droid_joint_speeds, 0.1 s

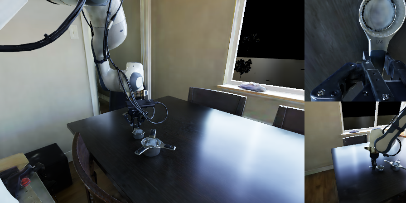R joints 2 43 11 -109 -16 150 -35, 593 146 20, -2 -1 -100, -86 51 1, 26. Camera 62 -415 433, 73 61 -32, 64 -76 1

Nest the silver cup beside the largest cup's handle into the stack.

[0.00, -0.01, 0.00, -0.02, 0.00, 0.02, 0.01, 1.00]
